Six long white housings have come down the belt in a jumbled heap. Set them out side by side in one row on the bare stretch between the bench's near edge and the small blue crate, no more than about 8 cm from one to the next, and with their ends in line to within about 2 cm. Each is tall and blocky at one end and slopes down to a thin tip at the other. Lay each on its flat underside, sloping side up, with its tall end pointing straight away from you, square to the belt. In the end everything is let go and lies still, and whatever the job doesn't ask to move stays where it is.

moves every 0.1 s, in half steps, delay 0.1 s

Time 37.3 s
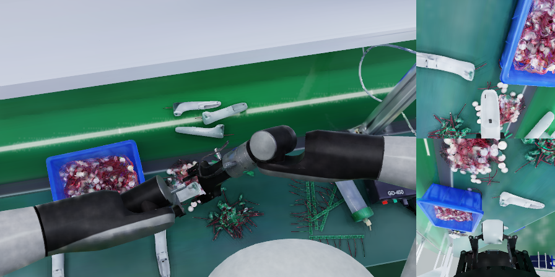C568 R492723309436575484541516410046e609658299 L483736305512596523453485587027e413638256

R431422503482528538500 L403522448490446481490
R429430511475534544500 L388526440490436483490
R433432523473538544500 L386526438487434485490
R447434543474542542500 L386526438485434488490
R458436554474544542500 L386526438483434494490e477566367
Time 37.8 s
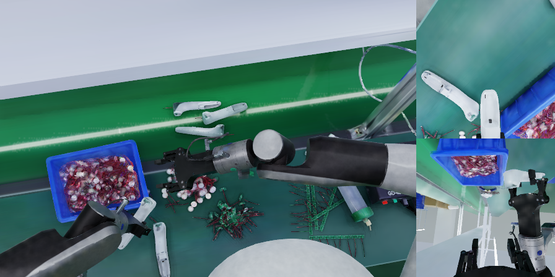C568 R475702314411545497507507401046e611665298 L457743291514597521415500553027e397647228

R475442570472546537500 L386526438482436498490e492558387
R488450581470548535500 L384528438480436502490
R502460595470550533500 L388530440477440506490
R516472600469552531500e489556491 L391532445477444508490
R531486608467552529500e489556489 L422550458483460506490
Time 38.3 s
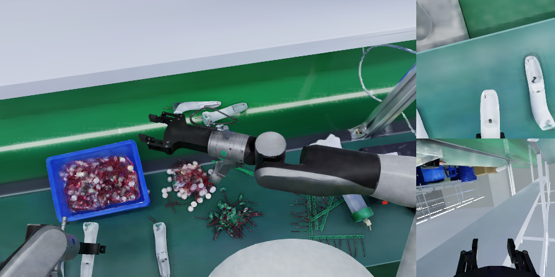C568 R472687337407516533464478410046e610676297 L427750275503600507400503499027e395658205

R541498607465552529500 L453568473489476505490
R555514610465554525500 L480568484494490503490
R560524605464552522500 L493562491
R568540597460552522500 L499542494
R573550592460552520500 L499524494
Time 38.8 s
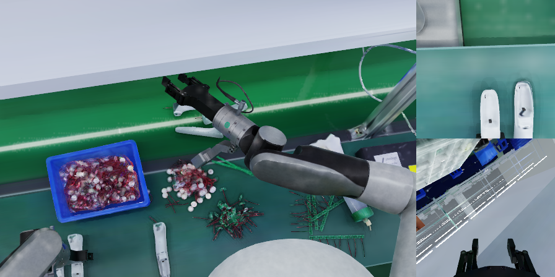C568 R486688366431514571437441450046e606687295 L419764271499600501401499484027e395658207

R576566580458552518500 L498510498
R577572572456550518500e469536493 L498504498
R575582556454548517500e467536493
R572588546452548517500
R563594529452546515500
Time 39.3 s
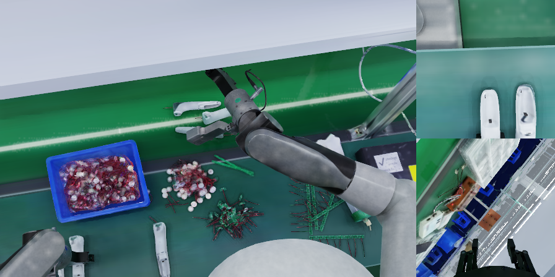C568 R507707385466538586438422510046e599695294 L418766270499600501401499484027e395657209

R558592518452546515500 Le500510496
R546594501448542517500 Le500510496
R539592490448540517500 L498502496
R526586479448538517500 L498502496
R517580470446538517500
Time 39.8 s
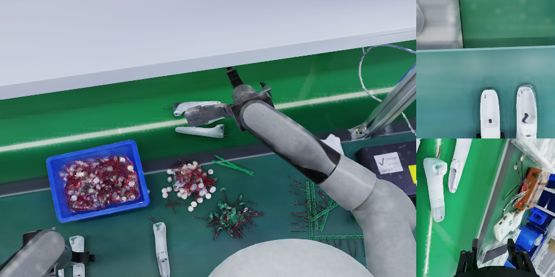C568 R521732386490573567465434566046e589697295 L419766270499600500401499484027e395658209

R502566460446536517500
R491558453448534517500e460472518
R477544447448532519500e464460522
R477532449448530517500
R469518453454524515500
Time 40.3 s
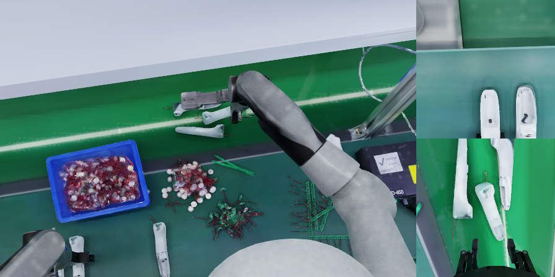C568 R519749372490596525500475597046e579692298 L418766270499600500401499484027e395658209

R472510461461522512500
R484502480477514508500
R494498495492506503500
hold
Re502488504
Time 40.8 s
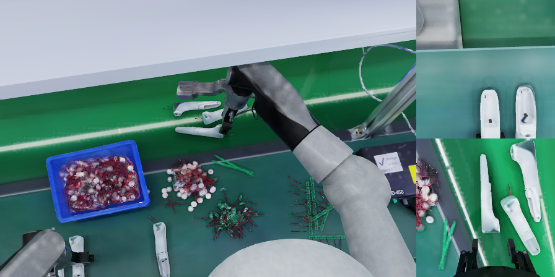C568 R514752365483599502514500599046e573684301 L418766270499600500401499484027e395658209

Re502490504
R509498507
R506498505
R504500502
R504500502
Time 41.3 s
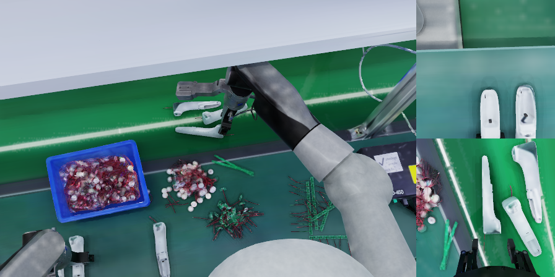C568 R513751365483599501514501599046e573683302 L418766270499600500401499484027e395658209

R504500502
R504500502
R504500502
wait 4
R500504502 L500500500500500500514
R498508502502500498500 L500500500500500500508
R492530499504498498500 L500500500500500500506
R486550497506496501500
R484562494e486512495 L500496500
R484566494e475506493 L500492500
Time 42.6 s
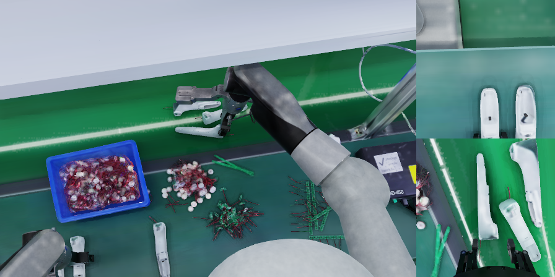C568 R512758366483598505513497599046e572686301 L418766270499600500401499484034e395658208

R496546502 L502468502
R490532495 L504448502
R492520497 L503442506
R492510495 L501442506
R492504497 L501462506
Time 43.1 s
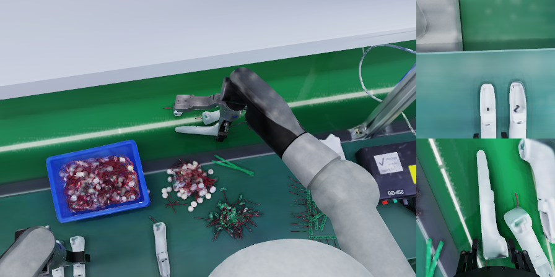C568 R512768366484599505513497599046e567687299 L418756269499600499401499484034e396659203

R494502497 L501482506
R494500497 L502494500
R494500497
R494500497
R494500497
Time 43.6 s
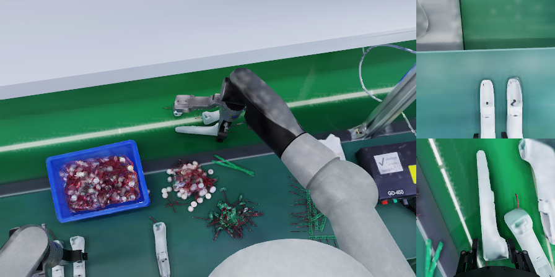C568 R511768366484599505513497599046e567687299 L418753270499600500401499483034e396659201

R494500497
R496500498
hold
hold
R500500498500500500460
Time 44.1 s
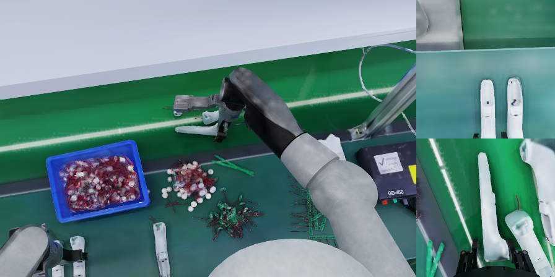C568 R511768366484599505513497599046e566687299 L418753270499600500401499484034e396659201

R500500498500500500460
R502500500500500500466
R502500502500500500467
R502500502500500500467
hold
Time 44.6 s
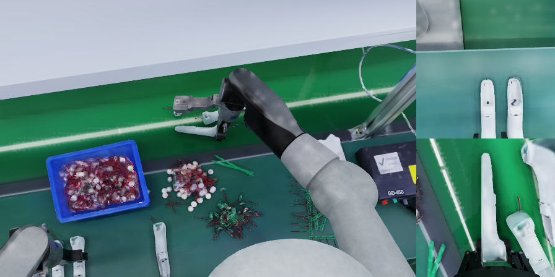C568 R510768365483598505512497599034e567687299 L418753270499600500401499484034e396659201

hold
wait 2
R504496498 L508496505500500498512
R504490496 L515494510502502496512
R510464485 L545478533511512487508
R515440471 L575464552518520478500
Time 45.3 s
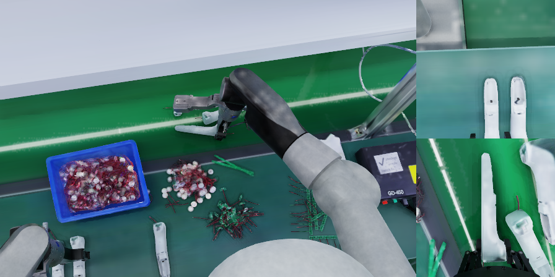C568 R511766365483598505512497599034e570687300 L422751272503600502401503485045e396659202

R508432463512484501490 L594454564521524470500
R495430455522468502490 L604450569522528466500
R476444437532450505490e589482499 L603448571522532466500
R465456430542436506490e585484495 L603450571518534464500
R463458426546430505490 L603450571514534463500
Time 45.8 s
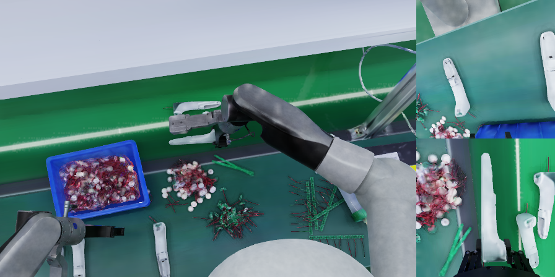C568 R507749353477595519485478596034e589685300 L448739288535592516407534513046e395657210

R456458421546428505490 L603450571512536461500
R456462419546428505490 L598456564508534463500e510504596
R456460419544428506490 L590462560505532466500e516512598
R458458423544428506490 L564478539502522476500
R458458423546430507490 L534490522501512488500
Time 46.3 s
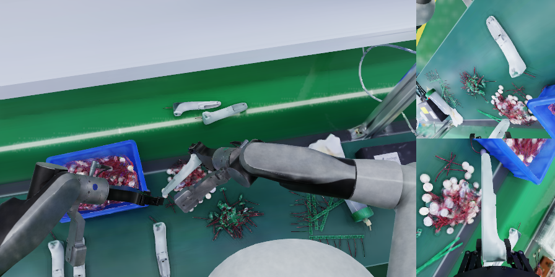C568 R494738334452581534435441549034e603683298 L473726304568573508431559542046e397656231

R461462430542438506490 L511498509500504496500
R466468436538444504490e519496494 L504502504
R480480462524464502490e511502495
R492494479508486501490
R501498494
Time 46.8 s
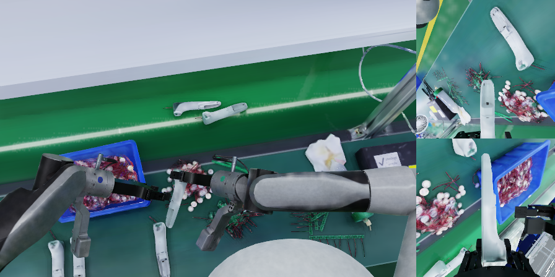C568 R485730319433568531428431495034e609680296 L476725306570571505435561545046e398656235

hold
hold
hold
L504502498
L508506497
L527522493502498500500
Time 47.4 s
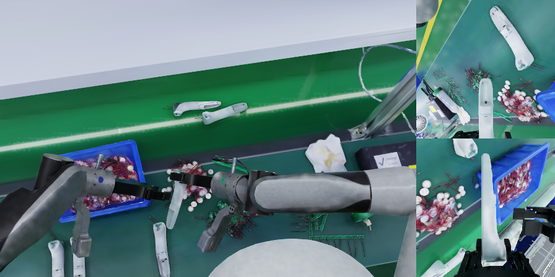C568 R485730319433567530428431494034e609680296 L476726306570571506434561544046e398656236

L541538492504498502500
L541540490
L535534494
L521520496
L509510495
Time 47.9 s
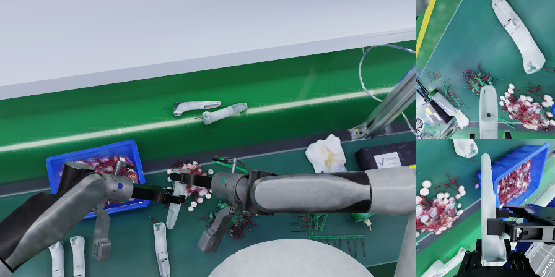C568 R485730319433567530428431493034e609680296 L484733306569572508433559545046e399658239

L502504498
L500504496
hold
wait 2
L498502498500500500460
L498500500500500500460
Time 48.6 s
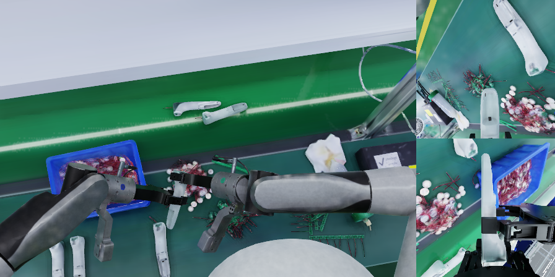C568 R485730319433567530428431493034e609680296 L485734306569572508433560545040e399659240

L500500498500500500467
L500500498500500500474
L500500500500500500474
L500500500500500500474
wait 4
R500500502498500500516
R500500502498500500516
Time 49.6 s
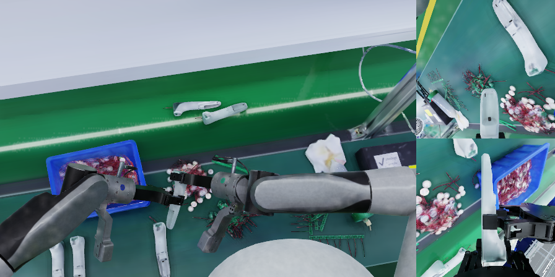C568 R485730318433568530428431494034e609680296 L485734306569572508433559545027e399659240

R500500502500500500514
R498498498
hold
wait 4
R507492495
R513484491
